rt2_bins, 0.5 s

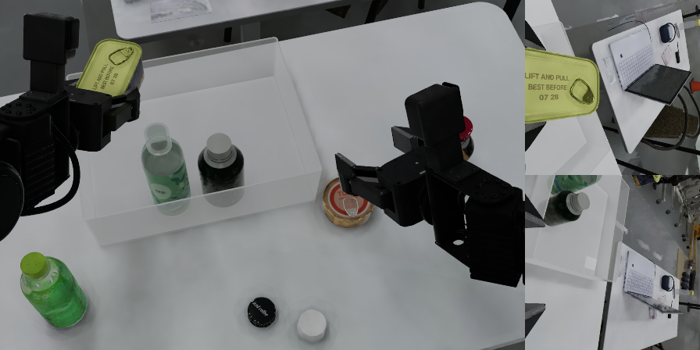R 542 -190 218, 84 23 -50, 26 -97 0, 74. L 697 103 222, 73 -36 -58, -44 -90 0, 61. Camera 157 35 867, 50 -12 -85, -24 -97 0

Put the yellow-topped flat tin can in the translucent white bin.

0 128 124 115 128 128 129 65 140 144 87 128 128 118 149
